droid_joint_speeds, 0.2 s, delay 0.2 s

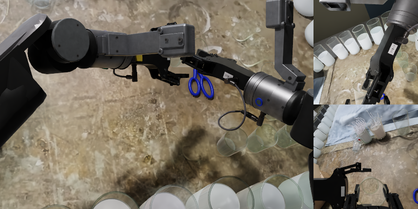R joints -7 38 16 -115 82 60 -13, 467 -265 215, 71 44 -55, 14 -86 -50, 47. L joints -49 1 55 -69 -1 16 -46, 475 -244 204, 16 -85 -50, -92 5 -38, 70. Camera 142 2 864, 33 -25 -91, -17 -96 21

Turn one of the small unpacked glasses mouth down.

[0.01, 0.00, 0.00, 0.00, 0.00, 0.00, 0.00, 0.97, 0.03, 0.00, -0.01, -0.01, 0.00, 0.00, 0.03, 1.00]
